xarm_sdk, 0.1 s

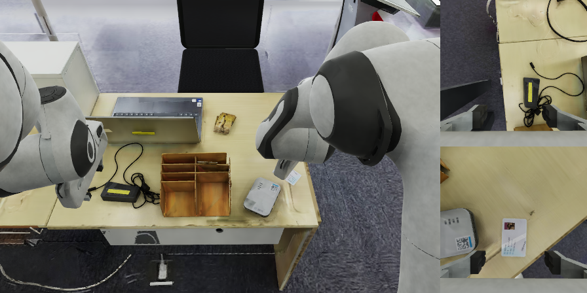R 558 -228 62, 2 0 -100, 78 -63 2, 78. L 428 318 167, 0 2 -100, 100 -10 0, 73. Camera -1 5 807, 65 -1 -76, -1 -100 1
right.set_servo_cartesian([557.7, -227.5, 62.5, 179.1, -1.0, 51.1])
right.set_gripper_position(845)
left.set_servo_cartesian([427.6, 318.0, 166.7, 179.8, -0.9, 84.5])
left.set_gripper_position(799)

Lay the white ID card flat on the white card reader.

right.set_servo_cartesian([557.7, -233.9, 62.5, 180.0, -0.4, 50.9])
right.set_gripper_position(850)
left.set_servo_cartesian([419.2, 316.0, 169.9, 180.6, -0.4, 83.8])
left.set_gripper_position(801)
